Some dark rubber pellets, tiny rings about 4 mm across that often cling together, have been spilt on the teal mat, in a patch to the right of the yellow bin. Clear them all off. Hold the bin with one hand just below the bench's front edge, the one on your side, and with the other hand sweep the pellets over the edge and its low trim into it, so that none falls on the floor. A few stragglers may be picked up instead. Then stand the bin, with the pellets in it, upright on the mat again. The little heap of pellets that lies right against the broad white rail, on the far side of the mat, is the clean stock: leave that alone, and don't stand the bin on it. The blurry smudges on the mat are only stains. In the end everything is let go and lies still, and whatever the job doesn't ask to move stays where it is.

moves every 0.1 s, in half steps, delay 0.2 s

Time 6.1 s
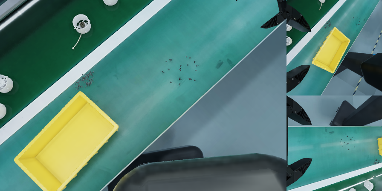C580 R571662332467591475440500580094e619612267 L419641253551585490480500402093e391599175

L528552419494544491484e498476489
L532558410493546490500e493466493
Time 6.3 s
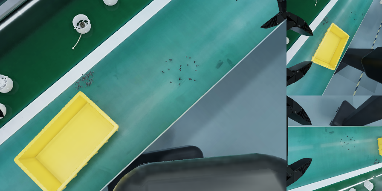C580 R571662332467591475440500580094e619612267 L420643249551585484470500405071e391599174

L530558406491548491500
L524550421491540491500
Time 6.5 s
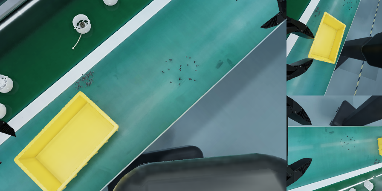C580 R571662332467591475440500580094e619612267 L423649241550583475455501411062e391597173

L519540438493532493500
L510522465497516498500e490480510
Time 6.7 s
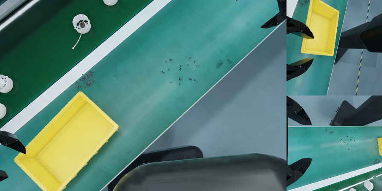C580 R571662332467591475440500580094e619612267 L426654232548581465441500419062e390595173

L504508488e494480505
hold
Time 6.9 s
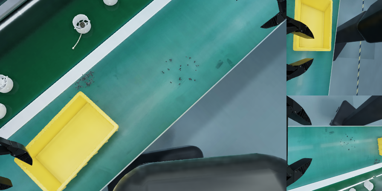C580 R571662332467591475440500580094e619612267 L427658227546579460434501425062e390595174

hold
hold
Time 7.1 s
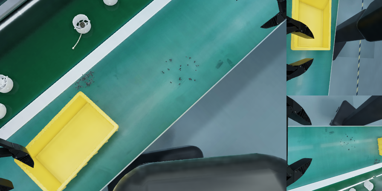C580 R571662332467591475440500580094e619612267 L428658226545579459433500426062e389593174

hold
L503516495500502500490
L507532493500500500490
L511544488498500499492
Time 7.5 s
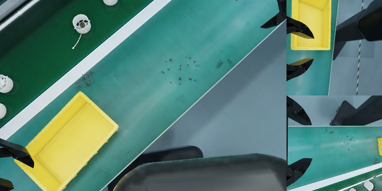C580 R571662332467591475440500580094e619612267 L428659226545579459433500426061e389593174

L512550486e489484522
L511546488498500499483e487480525
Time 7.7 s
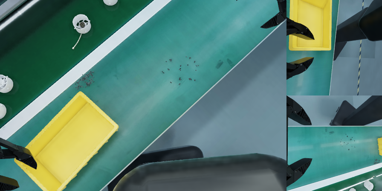C580 R571662332467591475440500580094e619612267 L429662226545579459433500426054e389592175

L506538487497500500483
L504532491497500500487
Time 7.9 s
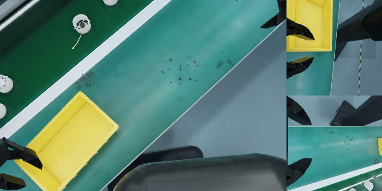C580 R571662332467591475440500580094e619612267 L430667225546579460433501426051e388591177

L504530491497500500495
L502518494498500499463
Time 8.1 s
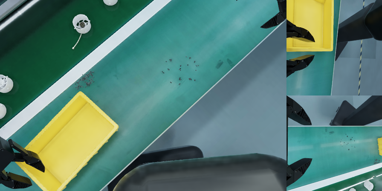C580 R571662332467591475440500580094e619612267 L431671224546579459433501426039e387590179

L501506496498500499463
L501500498500500500473
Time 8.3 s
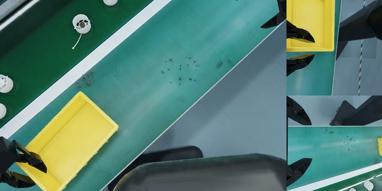C580 R571662332467591475440500580094e619612267 L431674224545579459433500426032e387590180

L501500498500500500492
L502492501
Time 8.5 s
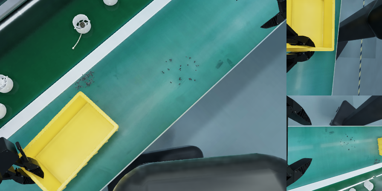C580 R571662332467591475440500580094e619612267 L431674223546579459433500426006e387590181

L502484504502500497500
L504468508506500495500
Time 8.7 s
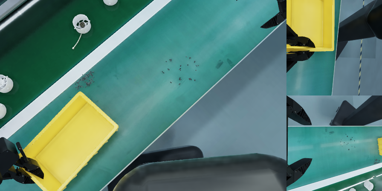C580 R571662332467591475440500580094e619612267 L431674223546579459432500426004e387590180

L506456512509500491497
L509468511507500493497
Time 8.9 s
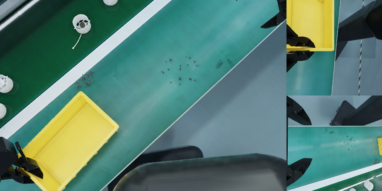C580 R571662332467591475440500580094e619612267 L431672224546579459432501426004e387590179

L505488506
L503496502
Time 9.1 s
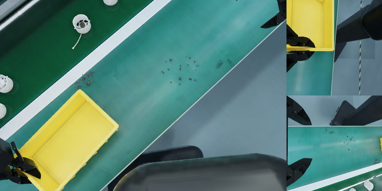C580 R571662332467591475440500580094e619612267 L431668225548579461432505427004e388590178

L503496502
L503496502
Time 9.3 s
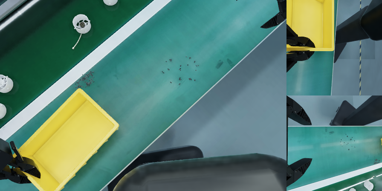C580 R571662332467591475440500580094e619612267 L432667225548579461432505427004e388590177

L503496502
L502496501
L502496501
L503498502
L503498502
L503498502
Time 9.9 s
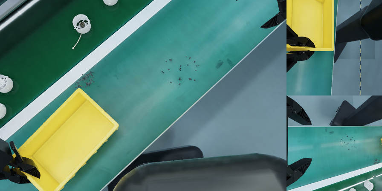C580 R571662332467591475440500580094e619612267 L432667225548579462432506427004e388590177

L503498502
L503498502
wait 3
L521500508
L542500517
L573498532500504500497
Re516472502 L595500543
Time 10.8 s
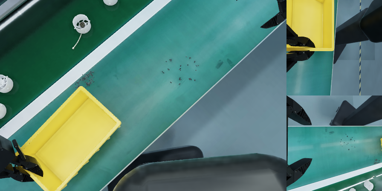C580 R571662332467591475440500580094e619612267 L435667226549579462433506426004e387590179

Re519466504 L611498547500508500497
R507502500 L616500548499508502497
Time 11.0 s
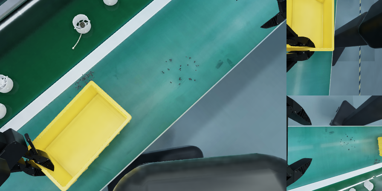C580 R570662332466591475440499580094e620611267 L443667231549578462433506426004e386589185

L620498545499508502497
L619500543499508502497
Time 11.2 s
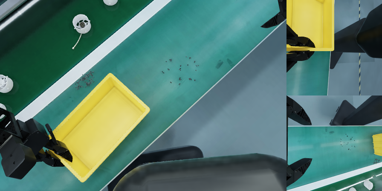C580 R571661332467591475440500580094e621608267 L455667236549578462432506427004e384585197

Re510476503 L620502538500508500497
Re512470504 L623502538502508501497
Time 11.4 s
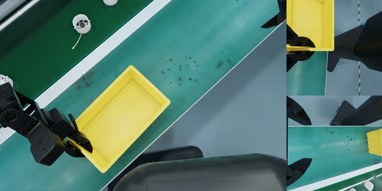C580 R571662332467591475440500580094e621607268 L467667242548578460431506428004e384581213

R506500499 L625500532502506501497
L628500530500506500497
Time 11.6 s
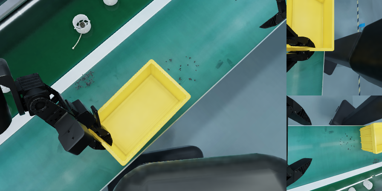C580 R570662332466591475440499580094e622606268 L480667246547578460430506429004e389578229

L628500527e595500619
L628502530503506500497e601504606
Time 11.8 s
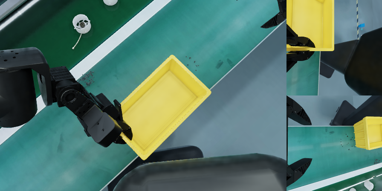C580 R571662332467591475440500580094e623604268 L493667249546579459428506430004e396577243

Re508480503 L623500516503506500497
Re508476503 L620500504
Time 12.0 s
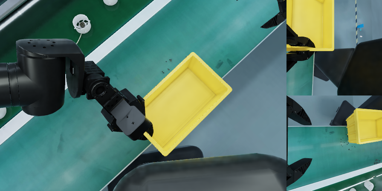C580 R571662332467591475440500580094e623604268 L506667252546578458427505431004e406578255

L599500477
L583498458
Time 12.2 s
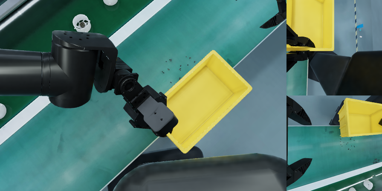C580 R570662332466591475440499580094e623602268 L518667253545579458427505432004e416579263

L568498442
L560496439
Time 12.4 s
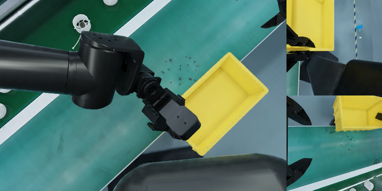C580 R571662332467591475440500580094e624601269 L528667251545579458427506432004e424580268

R485506490502498497500e508484499 L543530452
R471512479505498493500e511484495 L531562466
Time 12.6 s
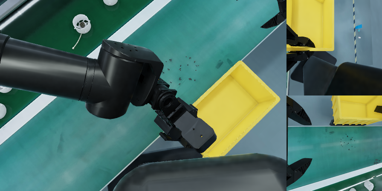C580 R571662332467591475440500580094e624601269 L534667245545579458427506432004e430582271

R448522459505494486500 L515594482
R432530447505494482500 L510602490e517588490
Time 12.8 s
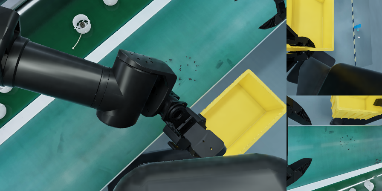C580 R569662331468592476440499580094e625600268 L539671240545578458426506433004e434585272

R415536433505492482500 L506606492e511594481
R406538429507490480500 L507604490
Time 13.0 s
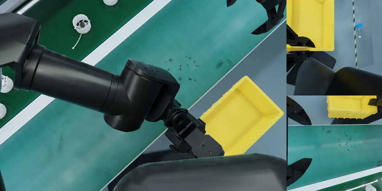C580 R564665327473594478439501579094e625599268 L540681239545579458426507433004e437592272

R401540425507490480500 L505590493499498502497
R402540424507490480500 L503576495500494500497
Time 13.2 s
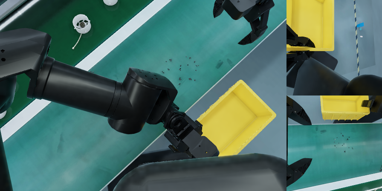C580 R556669321481596480438504579094e624601268 L541691238545579458426506433004e438600271

R405540423507490480500 L501558498500488500497e488560469
R404538425507490480500 L498548496500482500497e477560464
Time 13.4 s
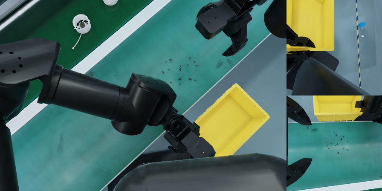C580 R546673314489598483437506577094e620604271 L541700238545579458427506432004e440606269

R407538427507492480500e412522548 L495524497498466499497
R412538430505492482500e401512550 L491504496501454498497
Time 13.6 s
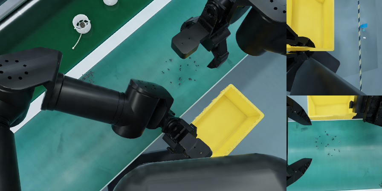C580 R537677307497599485435509576094e613608275 L541706237547579461430506428004e439611266

R441544451505492486500 L490494490500454497497
R465552466503496492500 L490490486498456499497
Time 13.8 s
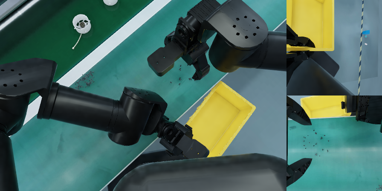C580 R527681300504599488435512575094e604611279 L540708238552579469442506419004e435616263

R487548481 L494492491498466499497
R494538484e487500505 L497492493500478497497
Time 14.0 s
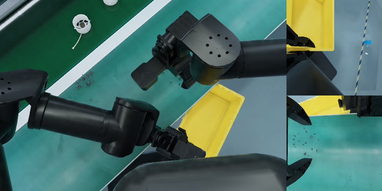C580 R522685296508599490433513573094e597612282 L538708237557579478456506410004e430618259

R499520494e494492508 L501496498500490497497
R499504502
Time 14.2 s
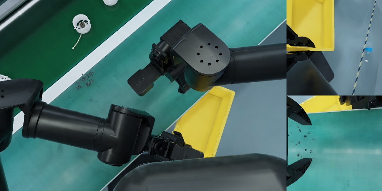C580 R521690293509599490433514573094e595614282 L537708236559579484467506406004e427621255

L503498502
L502498504
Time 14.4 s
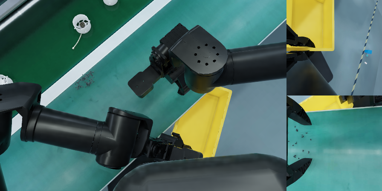C580 R521691293509599490433514573094e594613282 L537707236560579485469505405004e426622254

L502498504
hold
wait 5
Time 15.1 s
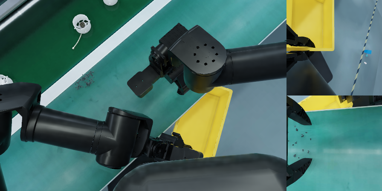C580 R521691293509599490433514573094e594613282 L538707236560579485469506405004e426622254

R500502500
R500506500
R501508498
R501510498
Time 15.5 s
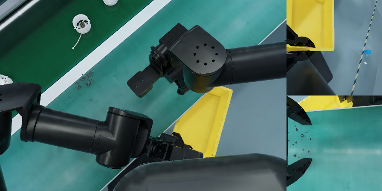C580 R521692293509599490433514573094e594613282 L538707236560579485469506405004e426622254

R500510497e497488508
R500510497e497486508
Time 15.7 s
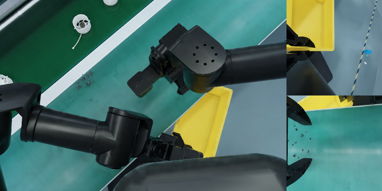C580 R521692293509599490434514573094e594613282 L538707236560579485469506405004e426622254

R500500500
R500500500
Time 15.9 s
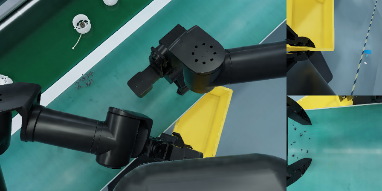C580 R520693293509599490434513574095e594612283 L538707236560579485469506405004e426622254

hold
hold
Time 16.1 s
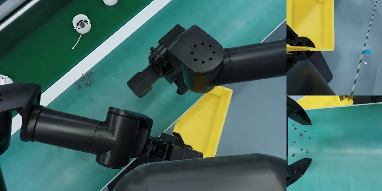C580 R520693294509599490433513573095e593612283 L538707236560579485469506405004e426622254

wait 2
R506502499500488500500
R513504499499476502500
R528504488500484500500
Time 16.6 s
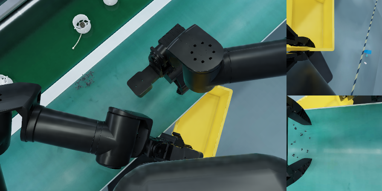C580 R520693294509599490432513572095e594611283 L538707236560579485469506405004e426622254

R536502474
R538502463
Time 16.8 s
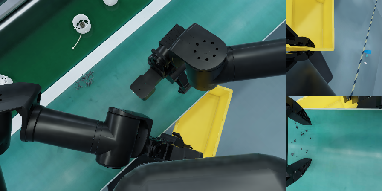C580 R522693294509599491426513567095e595610283 L538707236560579485469506405004e426622254

R540502460
R540502460
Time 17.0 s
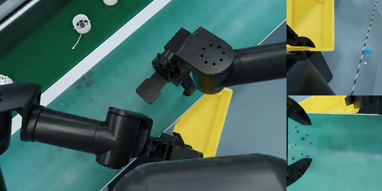C580 R525693291509599491426513566095e599610282 L538707236560579485469506405004e426622254

R539504462
R539504462
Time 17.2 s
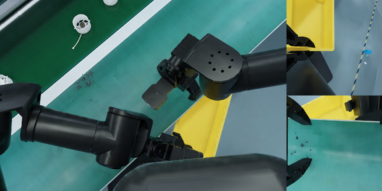C580 R529693288509599491426513566095e602609281 L538707236560579485469506405004e426622254

R542502461
R542502458
